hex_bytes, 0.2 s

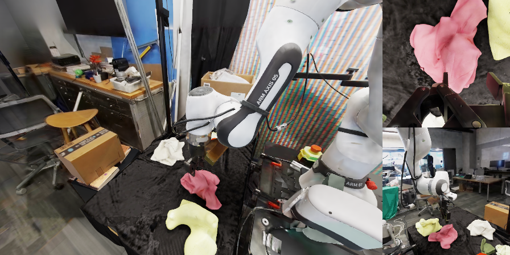R 33 482 386, 1 100 0, -62 0 -78, 58. Camera 616, 1 57 82, 100 -2 0

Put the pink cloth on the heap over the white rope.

7E87F98B07FE7FF808000
